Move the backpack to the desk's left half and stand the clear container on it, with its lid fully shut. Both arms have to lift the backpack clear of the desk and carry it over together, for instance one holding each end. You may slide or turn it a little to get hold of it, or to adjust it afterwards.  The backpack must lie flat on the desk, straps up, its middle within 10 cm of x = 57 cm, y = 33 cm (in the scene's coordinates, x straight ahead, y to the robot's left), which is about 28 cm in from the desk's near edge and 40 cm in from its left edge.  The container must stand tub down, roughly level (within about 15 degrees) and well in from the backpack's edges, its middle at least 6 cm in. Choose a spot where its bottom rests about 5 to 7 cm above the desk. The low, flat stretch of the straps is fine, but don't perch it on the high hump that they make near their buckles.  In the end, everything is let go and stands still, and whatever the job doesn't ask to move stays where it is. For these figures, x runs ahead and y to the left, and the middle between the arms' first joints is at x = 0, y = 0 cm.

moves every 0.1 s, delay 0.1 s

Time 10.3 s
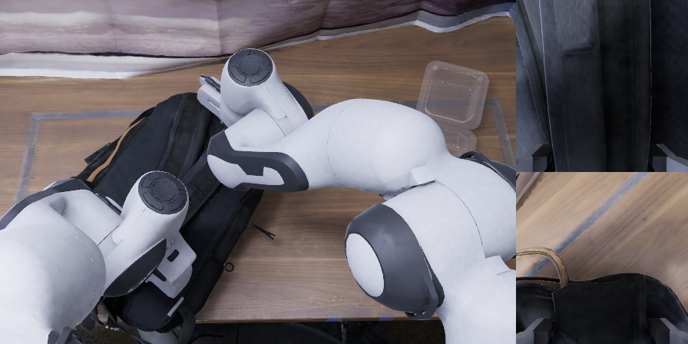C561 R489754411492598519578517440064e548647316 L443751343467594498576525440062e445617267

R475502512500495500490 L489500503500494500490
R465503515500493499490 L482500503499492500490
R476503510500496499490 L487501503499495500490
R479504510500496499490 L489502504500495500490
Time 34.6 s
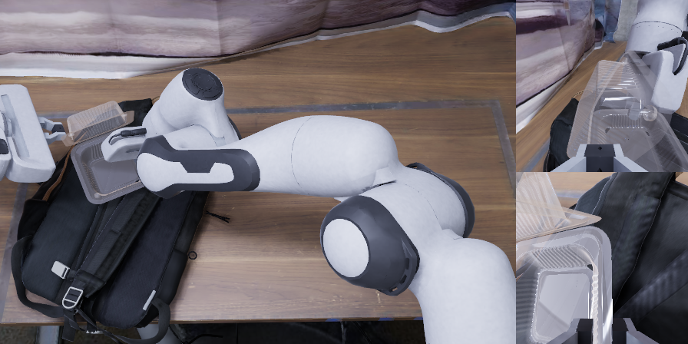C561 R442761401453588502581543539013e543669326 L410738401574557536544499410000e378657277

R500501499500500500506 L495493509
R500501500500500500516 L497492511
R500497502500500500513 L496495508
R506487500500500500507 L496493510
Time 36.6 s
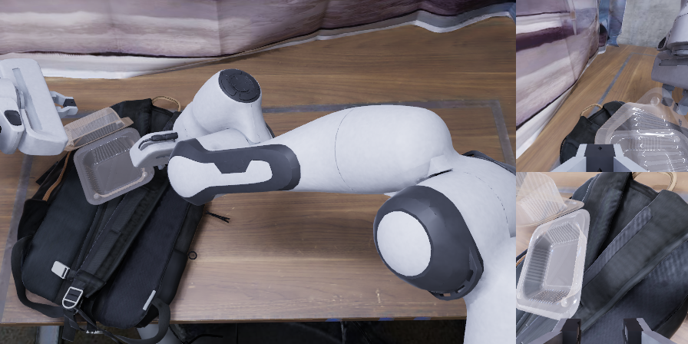C561 R458751392453589501582542539031e555652321 L415731412574557536544500410000e379659283

R499496501
R499496501
R499497501
R499497501
R500498501
R500498501
R500498501
hold
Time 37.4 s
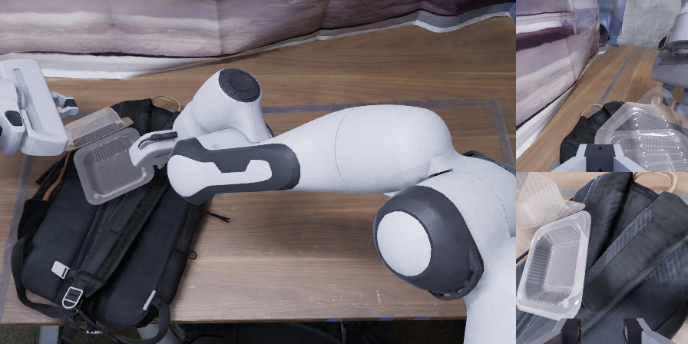C561 R457751393453588501581543539031e556652321 L415732412574557536544500410000e379660283

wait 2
R511495493 L506503498
R520490486 L513507497
R527487481 L517507490
R525489481 L516504486
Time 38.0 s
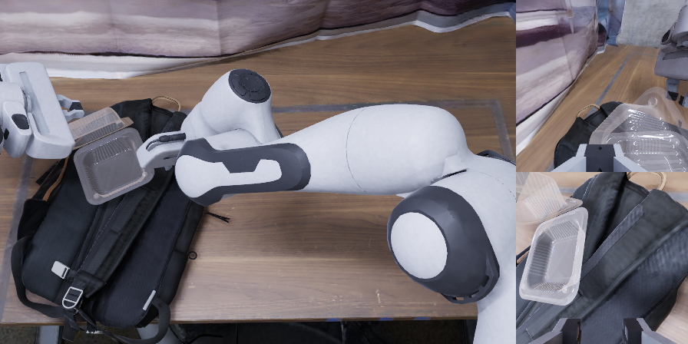C561 R463748390453588501581543539031e559648319 L418733411574557536544500410000e379659283

R523491482 L511505479
R524490483 L508508477
R515493490 L508513478
R504498496 L509514480
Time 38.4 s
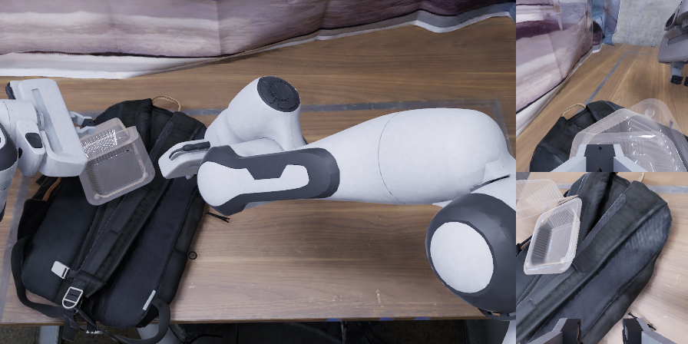C561 R473744383453588501581543539031e566640313 L424737403574557536544500410000e378658279

R496502500 L508515483
R498501501 L506515487
L504512491
L502511494
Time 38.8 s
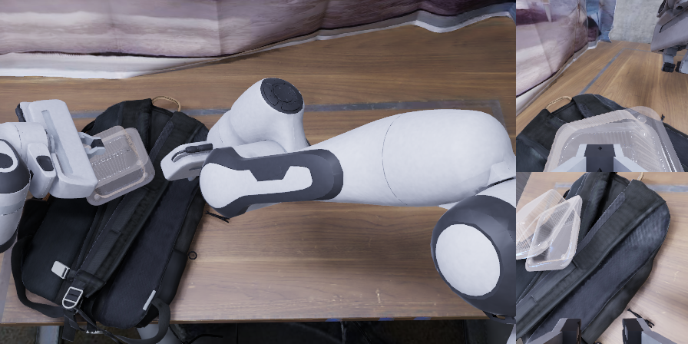C561 R473744383453588501581543540031e567639312 L427743397574557536544500410000e377659276

L502509496
L501509496
L501509497e494510499
L500505499e495509498
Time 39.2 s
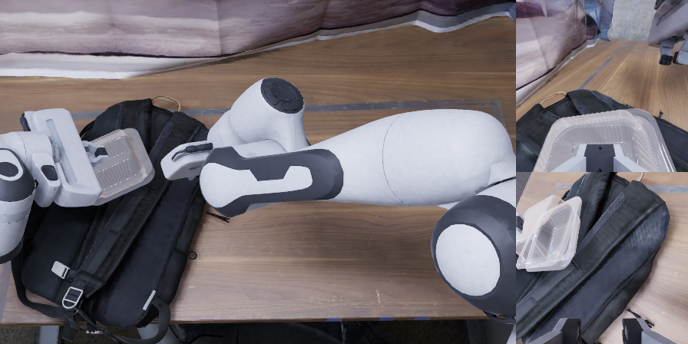C561 R473744383453588501581543540031e567639312 L428747395574557536544500410000e376660276

L500505499
L500505499
L501507499
L501507499
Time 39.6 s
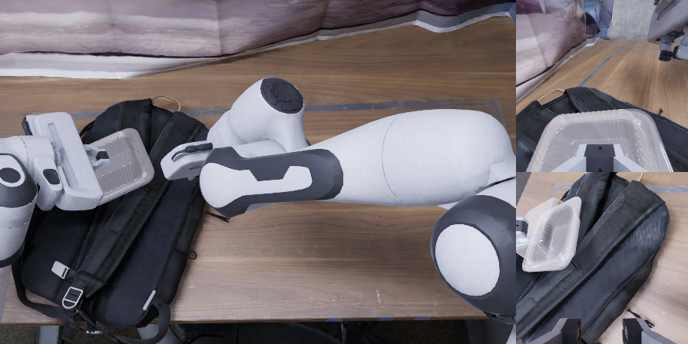C561 R473744383453588501581543539031e567639312 L428749394574557536544500410000e374663276

L500505500
L500503500
L500503500
L500502500
L500502500
L500502500
L500502500
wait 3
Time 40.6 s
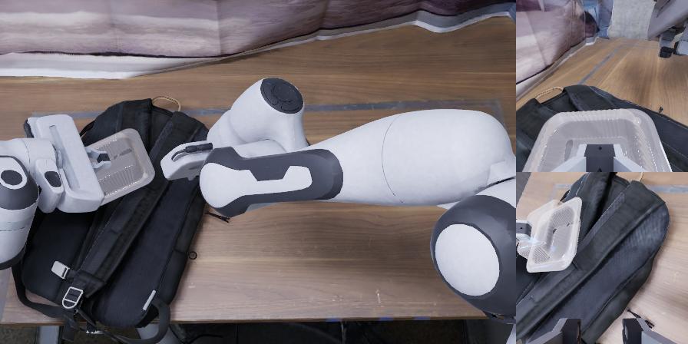C561 R473744383453588501581543539031e566639312 L428750394574557536544500410000e374663275

L499494500
L498488500
L485476495498500504500
L473467490496500508500
L466462485495501510500
L468463486495501509500
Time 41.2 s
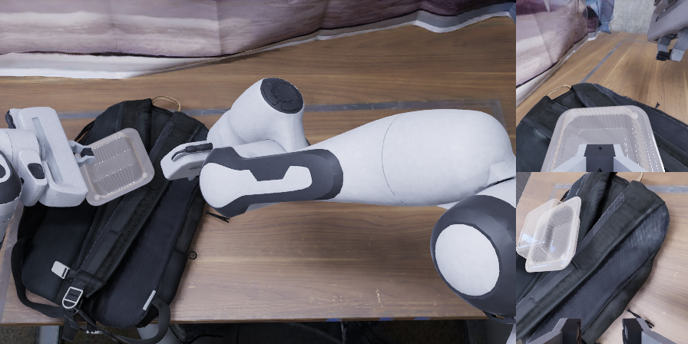C561 R473744383453588501581543539031e566639312 L421741392569564535545500411000e378654271

L468466487495500509500
L467466487495500509500
L483478491497501505500
L497492497
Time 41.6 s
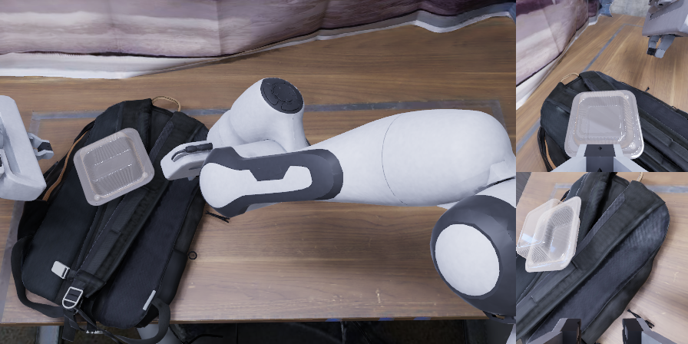C561 R473744383453588501581543540031e566639312 L407728386560574530545500410000e386641264

L505502501
hold
L500498499
L500498499
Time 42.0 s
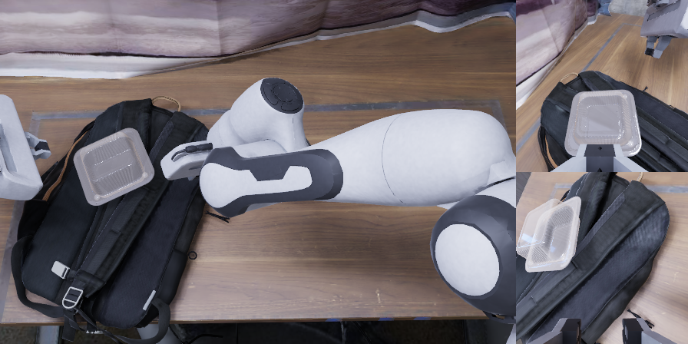C561 R473744383453588501581543539031e566639312 L407727386560574530544500410000e386640264

L500498499
L500498499
L500498499
L501498499
L501498499
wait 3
